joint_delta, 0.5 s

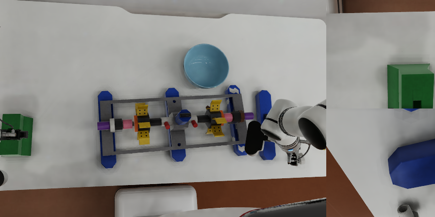R joints 91 120 -63 66 -28 35 -21, 198 -377 58, -19 -63 -75, 96 -26 -2, 38. L joints -5 -81 -86 -74 -56 73 9, 273 464 92, 15 0 -99, 3 100 0, 57. Camera 153 197 892, 23 -17 -96, -5 -98 17

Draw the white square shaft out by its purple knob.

R566342547682405339450501 L491520526320500594442501
